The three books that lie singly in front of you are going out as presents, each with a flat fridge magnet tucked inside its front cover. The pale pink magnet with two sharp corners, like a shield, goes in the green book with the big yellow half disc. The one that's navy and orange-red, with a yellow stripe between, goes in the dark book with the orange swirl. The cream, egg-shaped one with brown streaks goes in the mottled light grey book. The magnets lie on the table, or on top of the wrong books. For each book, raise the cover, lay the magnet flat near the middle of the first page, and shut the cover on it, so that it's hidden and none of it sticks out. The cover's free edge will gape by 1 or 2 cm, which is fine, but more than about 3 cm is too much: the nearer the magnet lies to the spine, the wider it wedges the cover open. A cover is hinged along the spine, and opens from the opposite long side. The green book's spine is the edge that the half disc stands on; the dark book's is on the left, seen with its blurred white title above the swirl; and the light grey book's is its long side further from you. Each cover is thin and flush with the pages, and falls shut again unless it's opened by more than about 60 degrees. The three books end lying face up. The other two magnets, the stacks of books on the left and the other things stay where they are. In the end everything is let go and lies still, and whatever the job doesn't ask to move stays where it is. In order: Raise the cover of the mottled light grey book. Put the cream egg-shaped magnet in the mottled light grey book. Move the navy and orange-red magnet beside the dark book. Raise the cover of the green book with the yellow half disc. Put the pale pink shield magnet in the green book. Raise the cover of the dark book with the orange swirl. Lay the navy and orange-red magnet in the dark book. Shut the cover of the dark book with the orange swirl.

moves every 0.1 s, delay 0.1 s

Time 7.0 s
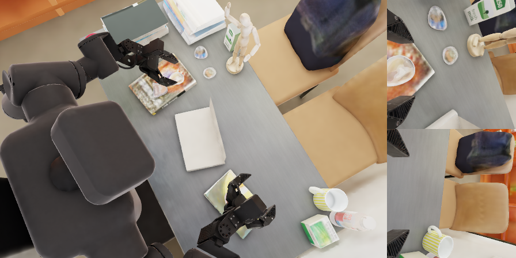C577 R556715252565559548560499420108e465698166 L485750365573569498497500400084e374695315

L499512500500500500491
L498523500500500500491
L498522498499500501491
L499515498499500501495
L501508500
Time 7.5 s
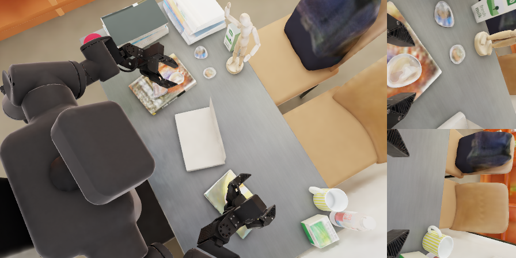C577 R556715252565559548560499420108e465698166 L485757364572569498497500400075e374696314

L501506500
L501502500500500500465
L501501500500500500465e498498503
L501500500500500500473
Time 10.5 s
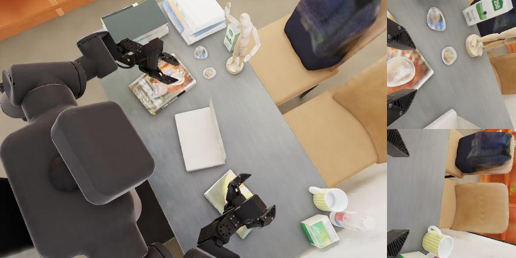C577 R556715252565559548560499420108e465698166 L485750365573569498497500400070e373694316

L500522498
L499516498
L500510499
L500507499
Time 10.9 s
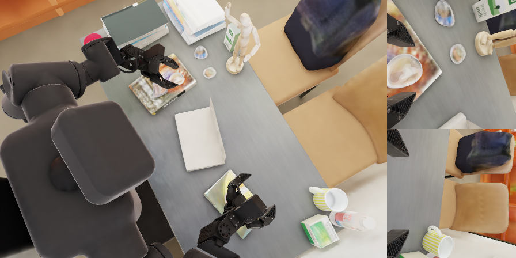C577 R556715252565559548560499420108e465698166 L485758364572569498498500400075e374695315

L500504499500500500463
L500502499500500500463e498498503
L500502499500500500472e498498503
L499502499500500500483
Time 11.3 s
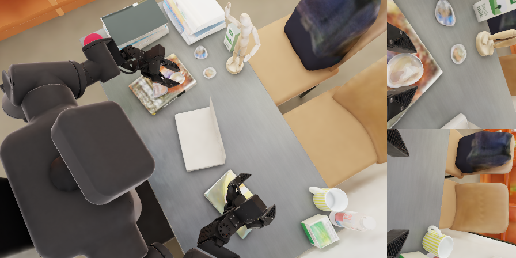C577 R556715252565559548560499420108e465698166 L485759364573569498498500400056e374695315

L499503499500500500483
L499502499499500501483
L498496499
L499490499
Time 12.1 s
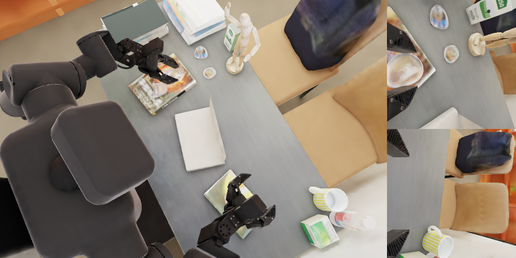C577 R556715252565559548560499420108e465698166 L485748364572570497498499400056e372694317

L501498501
L501497501
L501497501
L501497501
L501498500
hold
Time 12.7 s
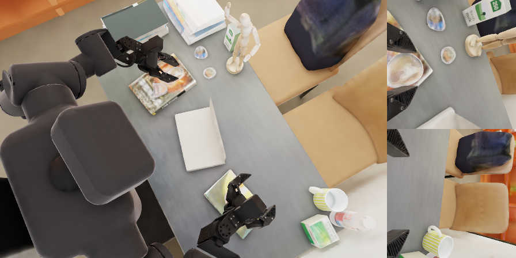C577 R556715252565559548560499420108e465698166 L485746364572569498498499400056e372694317

hold
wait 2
L504501494500502499490e501501499
L514505474499509499490e506505497
L525510447498517500490e514511496
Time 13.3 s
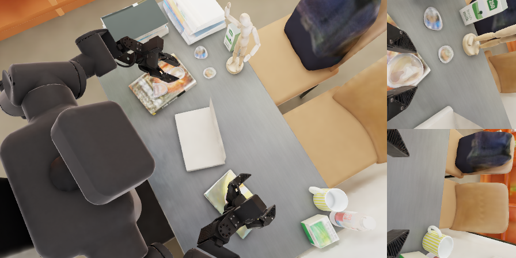C577 R556715252565559548560499420108e465698166 L486746362572569496494500400056e373694317

L534510424497523499490e519515494
L536508408497528498490e523516494
L530505401498531499490e525516493
L522501403499531500490e525515494
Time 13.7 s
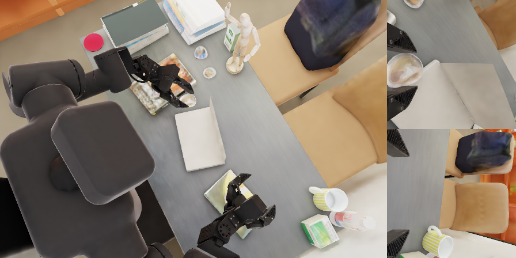C577 R556715252565559548560499420108e465698166 L498749331566568469460498409056e380699315

L515498414501528499490e523513495
L508497433501523499490e518509495
L503498458500514500490e512506497
L502499483500505500490e505502498
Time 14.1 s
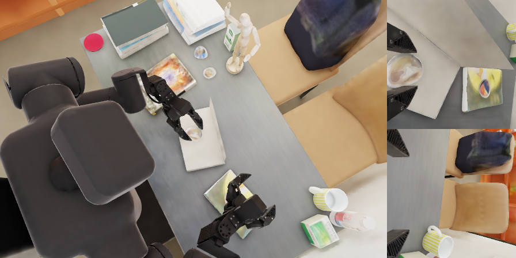C577 R556715252565559548560499420108e465698166 L503749301551569449429500429056e388704314

L501501495
L500501498
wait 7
L505511501
L509521503
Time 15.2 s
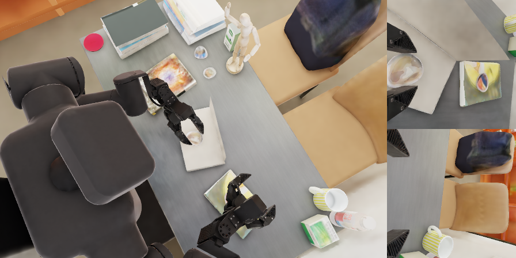C577 R556715252565559548560499420108e465698166 L504750298550569447428500431056e389704313

L507515503
L504508502e503500511
L505506501e503499513
L501506502501501500515
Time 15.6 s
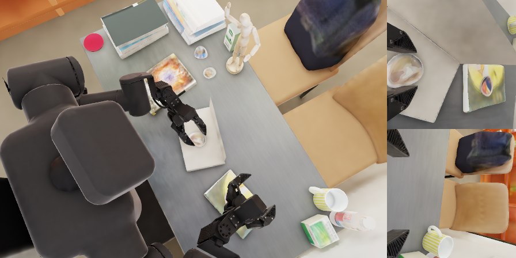C577 R556715252565559548560499420108e465698166 L506755298550569447428499431056e391705315

L501502501501501500515
L500500501500500500512
L500500502500500500505
hold
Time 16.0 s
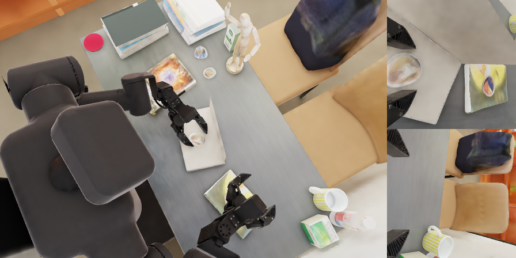C577 R556715252565559548560499420108e465698166 L506756298550569447427500432069e391705317

L500500502
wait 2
L494482500500500500505
L487465498500500500505
L492474497
L498492498
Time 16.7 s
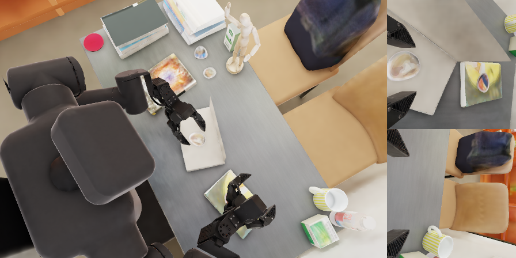C577 R556715252565559548560499420108e465698166 L504748298549569447427500431073e389704317

hold
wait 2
L502484511505497495500
L505469523511494489500
L506462528513492486500
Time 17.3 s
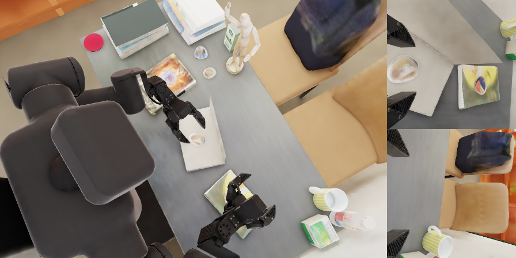C577 R556715252565559548560499420108e465698166 L504743301555569453430507429074e387703316

L505462526512492487500
L505462526512492487500
L505462527512493487500
L513475517507496493500
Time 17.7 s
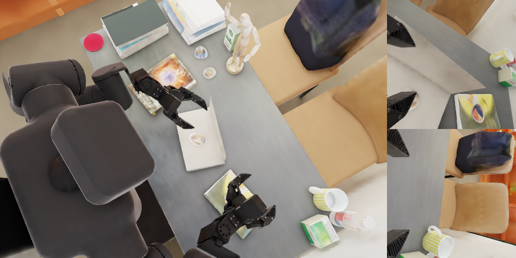C577 R556715252565559548560499420108e465698166 L507729312571564470441531426074e380699314

L523486509502499498500
L529495505
L528503506
L521513504
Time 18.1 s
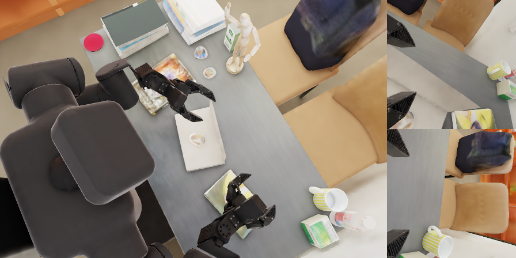C577 R556715252565559548560499420108e465698166 L516723318575561477445539426074e386703317

L516518503
L495509498500500500478
L476497493500500500478
L467500492500500500483
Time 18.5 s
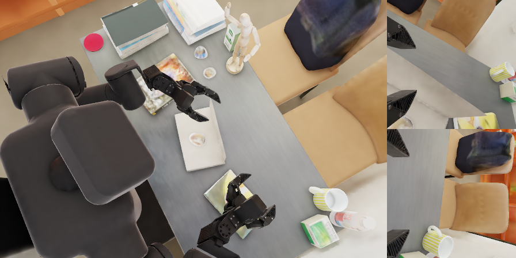C577 R556715252565559548560499420108e465698166 L519727319576561477445539426069e389704317

L467508492499500500493
L467515493
L467517494
L472523495
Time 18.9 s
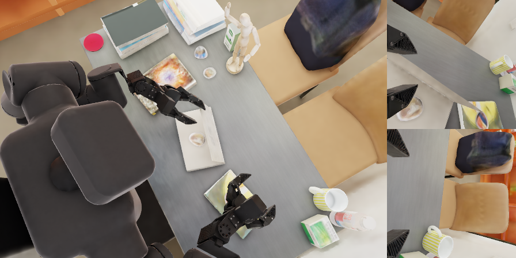C577 R556715252565559548560499420108e465698166 L505730315576560476446540426052e374695312

L478528495
L482533497
L484534497
L483534497
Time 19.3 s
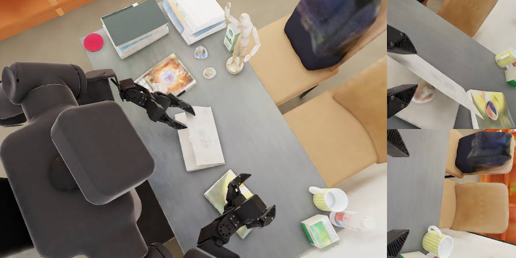C577 R556715252565559548560499420108e465698166 L498739313576560476446540426051e366689310

L482533497
L480523496
L479513496
L479490496
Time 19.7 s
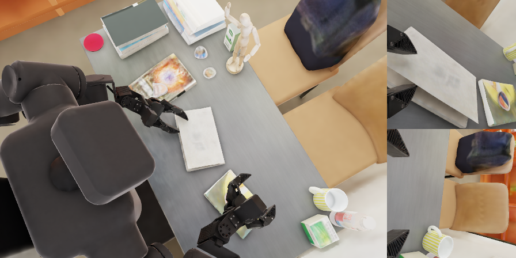C577 R556715252565559548560499420108e465698166 L490750311576560476446539426051e362684309

L479472496
L489455497500500500533
L496449499500500500533
L501466500501499499524
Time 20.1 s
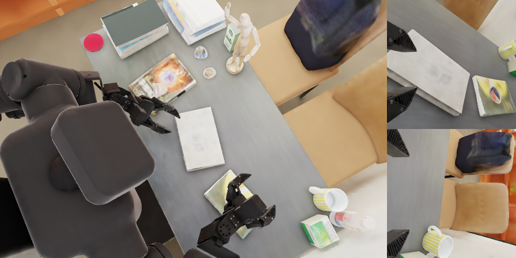C577 R556715252565559548560499420108e465698166 L484738310575561476445539426067e355676307

L500489501500499500509
hold
hold
hold
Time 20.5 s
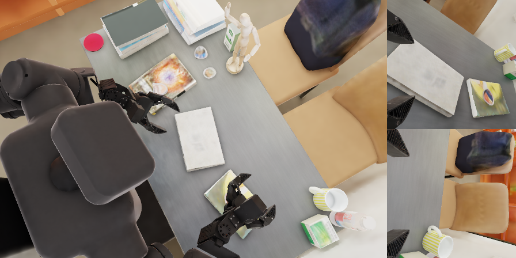C577 R556715252565559548560499420108e463697166 L484733310575561476445539426084e354674306

hold
R495511495499501503500e494498498
R480538480495503509500e477491492
R458567461490505516500e458481486
R436584447487506522500e447471483
R425582440486507523500e446464483
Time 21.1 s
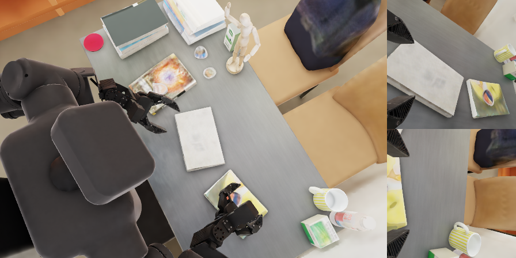C577 R545733241558572538555500417108e454693163 L484733310575561477445539426084e354674306

R428565443487506520500e455464487
R448540462492503514500e471474492
R476516484497501506500e488488497
R494504496
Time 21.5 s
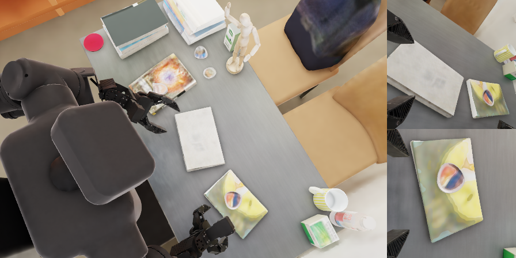C577 R522755223541588524550500413108e439682158 L484733310575561477446539426084e354674306

hold
hold
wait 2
L502501499e501502500
L506504496498500499500e505508500
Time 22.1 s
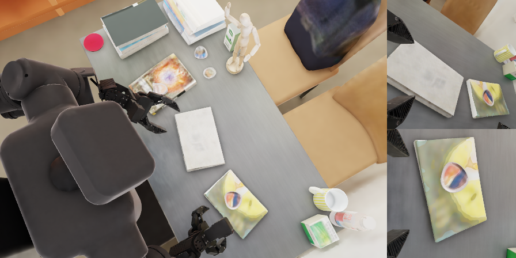C577 R522756222541588523550500413108e438681158 L484733310575561477446539426084e355675306

L512510491494500499500e510516499
L519515487491500500500e517524500
L527517481490500499500e524531501
L535517473488501499500e530535501
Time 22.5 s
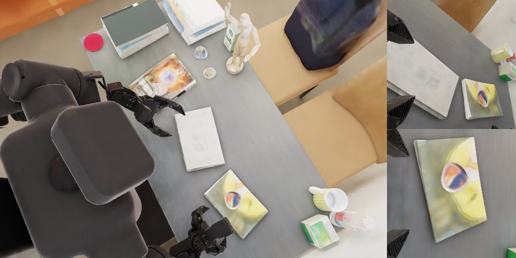C577 R522756222541588523550500413108e438681158 L490737306576558471446532422084e360682306

L540516465486504499500e538538503
L546513458486506498500e545539506
L550511452487508499500e551537508
L551506444488512500500e558535510
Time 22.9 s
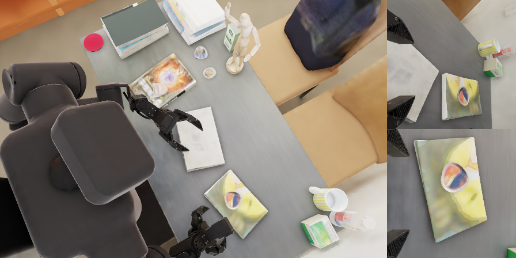C577 R522756222541588523550500413108e438681158 L507743292575550456442517420084e375697307

L549502440489515500500e562530512
L545500438491516501500e565524513
L539499439495517502500e566517514
L533499442498518502500e566511515
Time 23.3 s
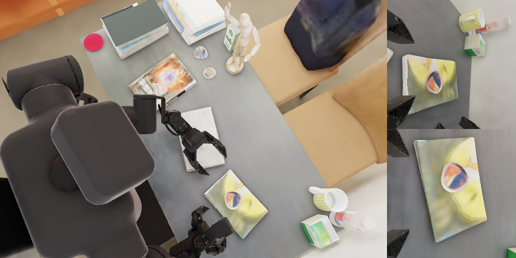C577 R522756222541588523550500413108e438681158 L525745267562543435426504432084e400708312

L526501449501518502500e564504516
L520504457503517503500e561499515
L515507466505516504500e556494513
L511509475507514504500e550491511
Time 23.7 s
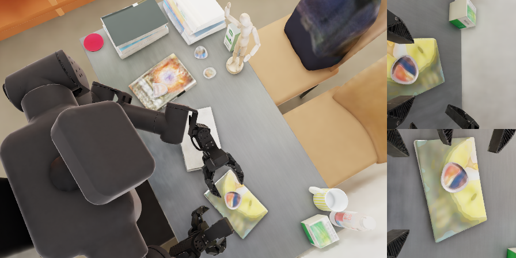C577 R522756222541588523550500413108e438681158 L535745247542546422412500453084e425709317

L509510483508511503500e542490510
L507510490507509502500e533490508
L504509495506507502500e524492506
L502506499504503501500e514495504
